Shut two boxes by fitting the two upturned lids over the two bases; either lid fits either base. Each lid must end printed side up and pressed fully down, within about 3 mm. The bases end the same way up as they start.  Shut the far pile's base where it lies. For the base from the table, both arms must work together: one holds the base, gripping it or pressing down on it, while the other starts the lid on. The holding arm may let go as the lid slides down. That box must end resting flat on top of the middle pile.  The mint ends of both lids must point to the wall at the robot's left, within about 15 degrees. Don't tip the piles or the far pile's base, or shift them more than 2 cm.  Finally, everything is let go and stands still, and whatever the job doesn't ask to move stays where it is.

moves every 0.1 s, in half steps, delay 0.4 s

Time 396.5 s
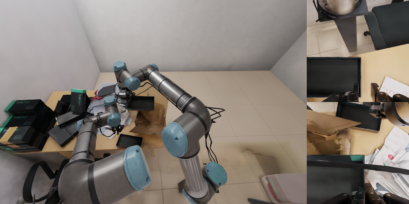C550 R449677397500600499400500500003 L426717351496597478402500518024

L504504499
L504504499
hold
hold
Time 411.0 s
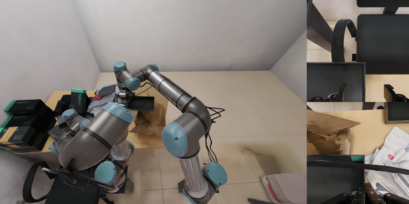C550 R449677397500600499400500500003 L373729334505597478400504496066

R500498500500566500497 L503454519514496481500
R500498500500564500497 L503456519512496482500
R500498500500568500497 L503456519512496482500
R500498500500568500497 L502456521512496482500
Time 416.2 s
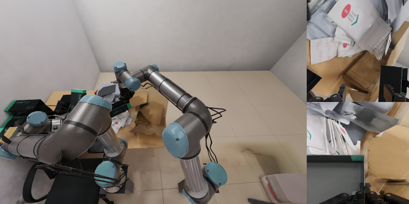C550 R449677397501600500585499553003 L389689360578549540518423561066

L523486523520496475500
L521486522519496478500
L519486521517496479500
L518488520516496480500
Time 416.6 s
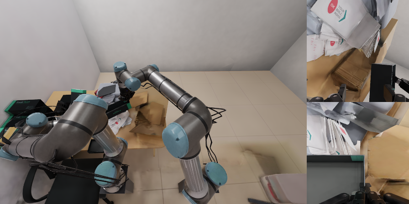C550 R449677397501600500585499553003 L392687363582537545508416554066

L518488520515496483500
L517490518513498484500
L515490516512498485500
L512492514511498488500
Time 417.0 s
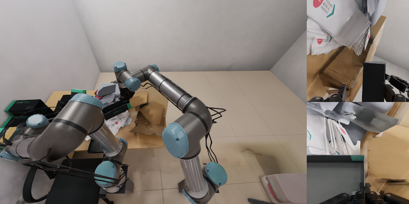C550 R449677397501600500585499553003 L394685365584525548499412547066

L510494512510498489500
L509494511510498489500
L508496509508498490500
L508496509508498490500
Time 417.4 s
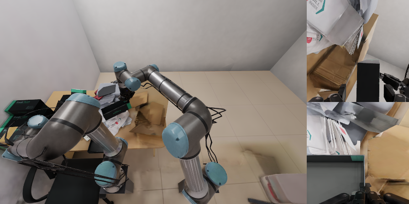C550 R449677397501600500585499553003 L396684368585517551493410542066

L508496509506498491500
L507496507507500493500
L507496507506500494500
L506496506506500494500
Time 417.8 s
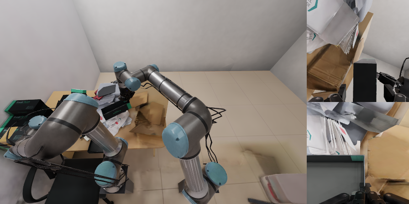C550 R449677397501600500585499553003 L397683369585511552488408538066

L506496506506500494500
L504496507506498494500
L504496507506498494500
L504498507504498495500
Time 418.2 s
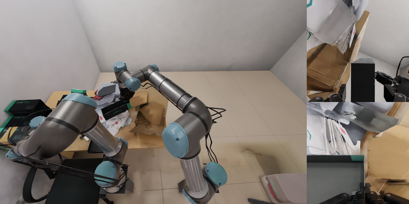C550 R449677397501600500585499553003 L398682370585507552486408536066

L506498506504498495500
L506498506504500495500
L506498506506500494500
L504498507506500494500
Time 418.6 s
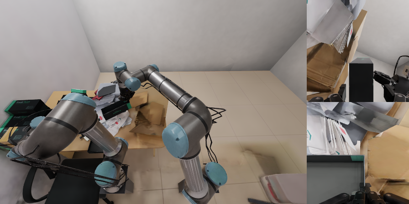C550 R449677397501600500585499553003 L399682370585504553483407534066

L503498505
L502498503
hold
hold
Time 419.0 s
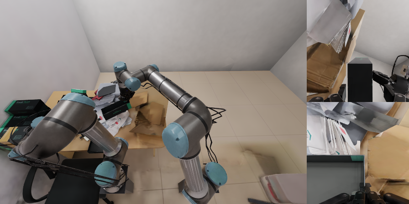C550 R449677397501600500585499553003 L400681371585501553481407532066

hold
hold
L505504504499500498500
L512506504
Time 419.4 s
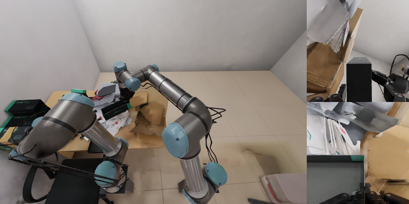C550 R449677397501600500585499553003 L400681371585499553479407531066

L515508505499500496500
L519508504
L519508504498498494500
L519508504
L518506505
L515506505
L515504505501500497500
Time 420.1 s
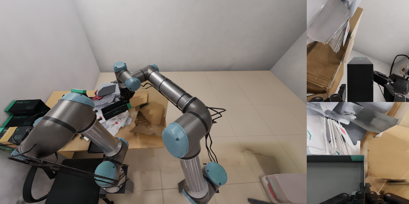C550 R449677397501600500585499553003 L401682372585498553478407531066

L514504503
L512502504
L512502504
L509502503
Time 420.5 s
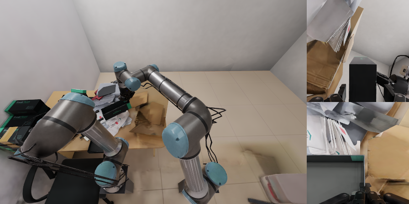C550 R449677397501600500585499553003 L403682372584496554476408531066

L509502503
L509502503
L509502503
L508500504
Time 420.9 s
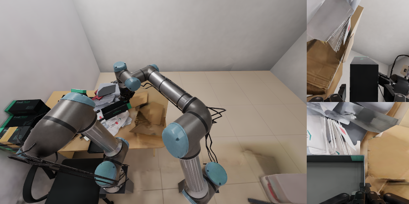C550 R449677397501600500585499553003 L405683373584496554476408531066

L508500504
L508500504
L508500504
L508500504
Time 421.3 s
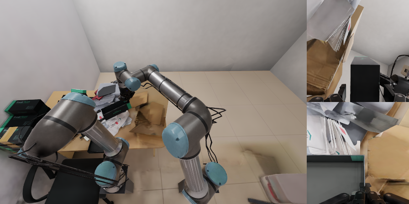C550 R449677397501600500585499553003 L406683373584495554475408531066

L508498504
L507498503
L506498501
L504500499
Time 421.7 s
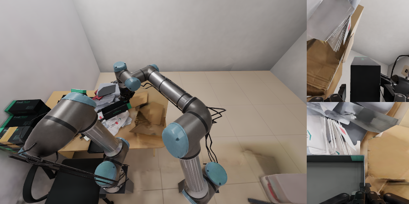C550 R449677397501600500585499553003 L407683374584495554475408531066

hold
hold
hold
hold
